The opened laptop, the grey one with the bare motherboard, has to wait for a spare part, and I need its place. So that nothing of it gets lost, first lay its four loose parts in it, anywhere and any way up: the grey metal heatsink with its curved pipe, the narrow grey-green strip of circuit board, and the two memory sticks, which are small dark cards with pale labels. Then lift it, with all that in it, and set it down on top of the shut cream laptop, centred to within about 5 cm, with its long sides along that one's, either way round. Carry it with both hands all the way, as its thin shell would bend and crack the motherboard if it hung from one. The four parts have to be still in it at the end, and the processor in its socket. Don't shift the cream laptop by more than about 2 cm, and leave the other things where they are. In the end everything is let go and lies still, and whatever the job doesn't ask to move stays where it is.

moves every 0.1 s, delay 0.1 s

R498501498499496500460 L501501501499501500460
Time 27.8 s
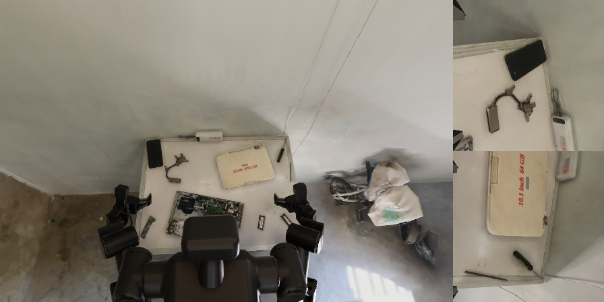C563 R570788342475560576595500531107e568779228 L405785338518557580598501478107e418781224

R497501496498493499460 L502501502498503500460
R498503493496488497460 L505502505496506501460
R495504491494484497468 L507503507495509502460
R497505491494483496481 L509503508495510502473
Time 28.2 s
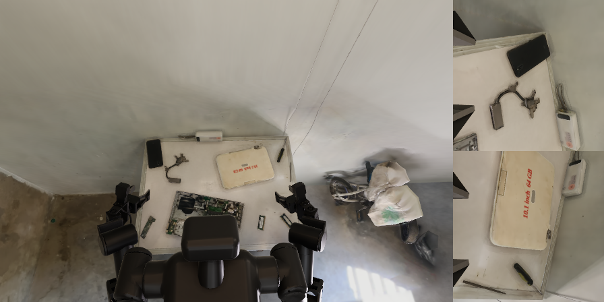C563 R567788340465563569590501544062e574777228 L406786338522560577596500473061e413780226

R496504491495482495490 L509504508494510502485
R497505491495482495500e536480504 L509504509494511503500
R496505491495482495500 L508503509494511503500
R497505490495483494500 L508503509494511503500
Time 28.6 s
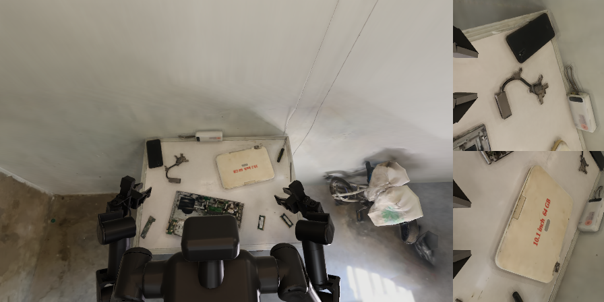C563 R564790336452571551573501568047e590769230 L411789341532568566590500457040e400776234

R495505490495483494500 L508503509494511504500
R494506489496482494500 L508503509494511504500
R494506490496482494500 L509503509495511504500
R494506489496482494500 L508503509495510504500
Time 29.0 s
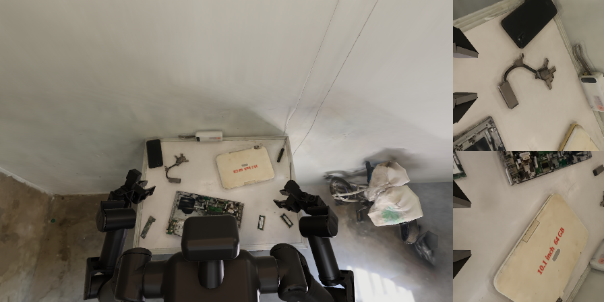C563 R562791332447578534554500584047e600762233 L414791344537575554583500444040e390771242

R494505490497482494500 L508504508495510504500
R494505490497482494500 L508503509495511505500
R494505490497482494500 L508503509495511505500
R495505491498482494500 L508502509496511505500
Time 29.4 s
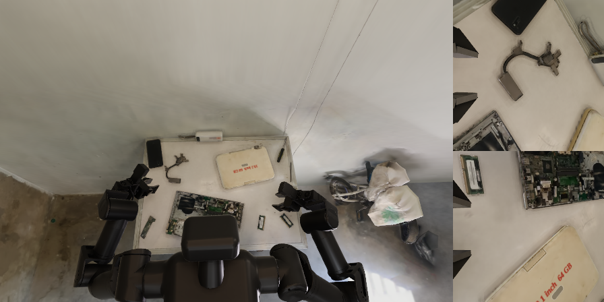C563 R559793328447582518533500595047e607755237 L418793346540581544574500433040e384766249

R495504491498482493500 L508502509496511505500
R494504491499482493500 L508503509496511506500
R494504492500482493500 L507503509496510506500
R495504491500482493500 L507502509496510506500
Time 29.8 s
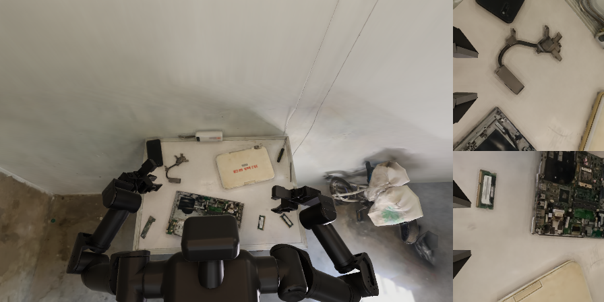C563 R556795324452588501504500600047e613748244 L422795349539587531562500422040e379759259

R495503492500482493500 L507502510496511506500
R495504492501482493500 L507502510497511506500
R495504492502482493500 L507502510497510506500
R495504491502482494500 L507502510497510506500
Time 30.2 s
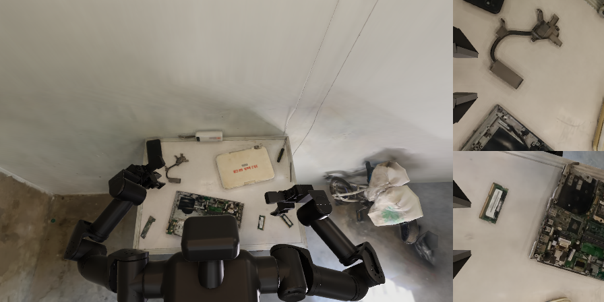C563 R554796320462592491478500597047e617742251 L425797352536591520549499413040e377753269

R495504492502482494500 L507502510498511507500
R495504493502482494500 L506502510498511507500
R495504493503482494500e503488517 L507502509498510507500
R495504493504482494500e502491515 L507502510498510506500
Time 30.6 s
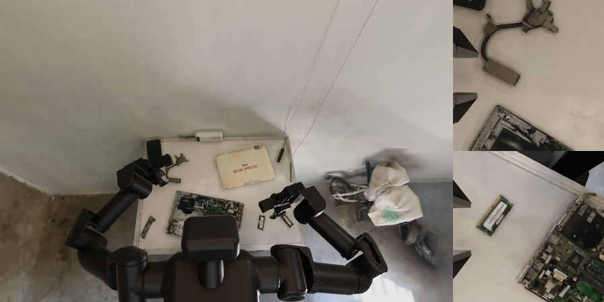C563 R552798317471595486456500590047e618738256 L427799354530595512537500407040e378750276

R495503493504481494500 L508502509498511506500
R494503492504481495500 L507502509498510507500
R493504493504482496500 L508502508499510507500
R493505493504482496500 L507502508499511506500
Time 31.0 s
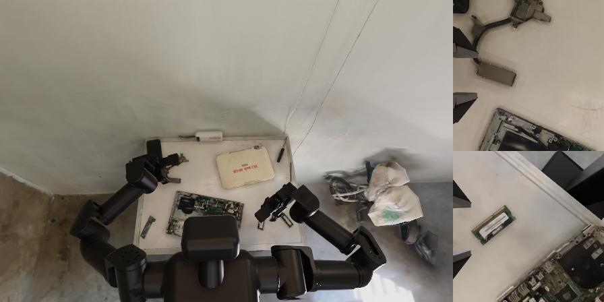C563 R550800313485598485431501572047e618737261 L431800357521598505521500402040e381747284

R493505494505482496500e498500509 L506502507499511506500
R493505494506483497500e499498509 L505502507499510507500
R495505494506482497500 L506502507499510507500
R495507493505482497500 L506502507500511507500e505489515
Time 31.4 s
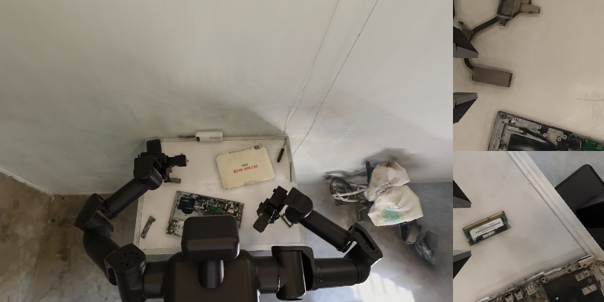C563 R547802311493599489417500555047e617739263 L432802359514599501508499400040e383745288

R495507494505484497500 L505502506500510506500e503488513
R496504496503490499500 L503500505501506504500
R497503498503492500500e501496505 L502500504501505503500
R498504499503491499500e501495506 L502501503500505504500
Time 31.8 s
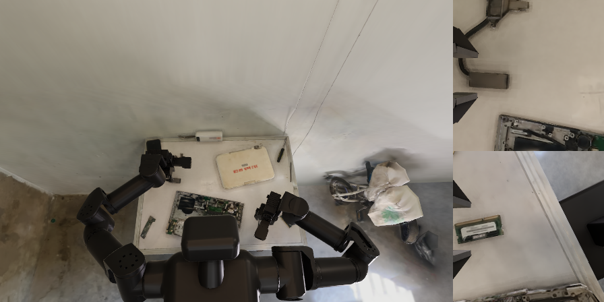C563 R545805309497600495407499537047e616740264 L434803361506600500496500400040e385742293

R500504498503491498500 L502501502500504504500
R499504500503492499500 L503501502500504503500
R499505499502493499500 L502501502500504502500e500491506
R499505500502494500500 L501501502501504502500e499490506
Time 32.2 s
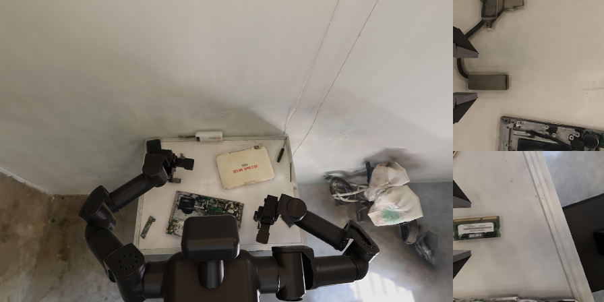C563 R545807308500600498403501525047e616739266 L435804361502600499490499400040e386741294

R499503500501496500500 L499499503501503502500
hold
hold
hold
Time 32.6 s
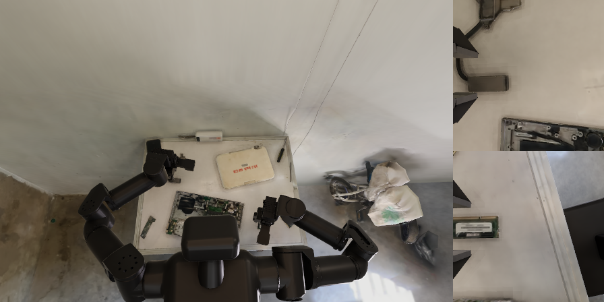C563 R545807308500600499402500522047e616740266 L435804362500600500488500401040e386739295

hold
R500502500 L500501499
R500503500 L500503499
R500503500 L501505498500499500500
R500503500 L501506497
R500503500 L501506497
